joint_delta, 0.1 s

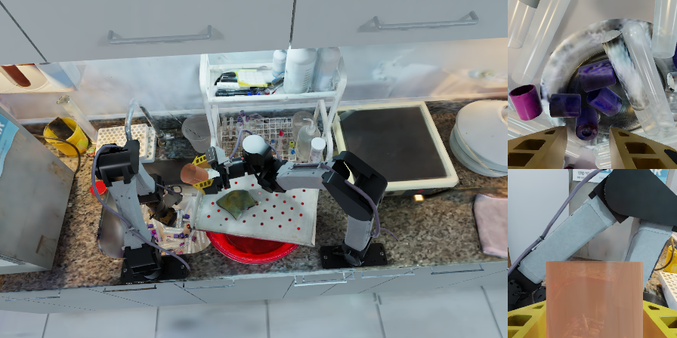R joints 52 104 56 46 -47 -6, 195 145 235, -17 99 0, 98 17 9, 50. L joints 7 135 38 6 0 38, 234 342 -186, -1 1 -100, -51 -86 0, 27. Camera -197 -5 967, 48 -1 -88, -6 -100 -2

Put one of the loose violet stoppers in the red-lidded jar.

R500500500500500500480 L508531509517500501499
